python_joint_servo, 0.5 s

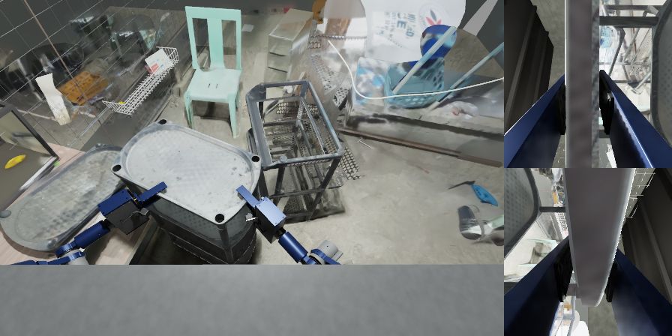R joints -83 88 42 -49 12 -38 -94, 497 27 822, 76 65 0, 0 0 100, 22. L joints -88 -56 144 -58 -12 -59 79, 510 286 822, 66 -75 0, 0 0 -100, 22. Torso joints 614. Base. Camera 117 -1 1512, 57 -1 -82, 0 -100 1
right.servo_j([-1.457, 1.536, 0.734, -0.854, 0.212, -0.664, -1.634])
right.gripper.move(0.022)
left.servo_j([-1.530, -0.974, 2.517, -1.011, -0.213, -1.034, 1.374])
left.gripper.move(0.022)
torso.move(0.614)
base.move(0.000, 0.000, 0.000)

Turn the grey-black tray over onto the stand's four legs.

right.servo_j([-1.448, 1.550, 0.738, -0.805, 0.197, -0.694, -1.619])
right.gripper.move(0.000)
left.servo_j([-1.541, -0.996, 2.522, -0.965, -0.206, -1.056, 1.369])
left.gripper.move(0.000)
